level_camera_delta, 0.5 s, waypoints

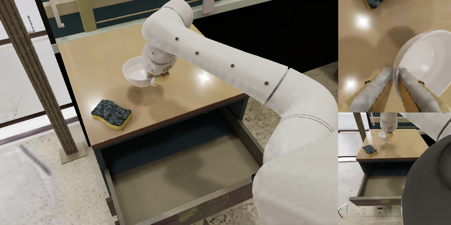R -57 588 661, -23 93 30, -56 -37 74, 4. Camera 939, 0 74 67, 100 0 0

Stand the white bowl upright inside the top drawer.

R608511337500500500496
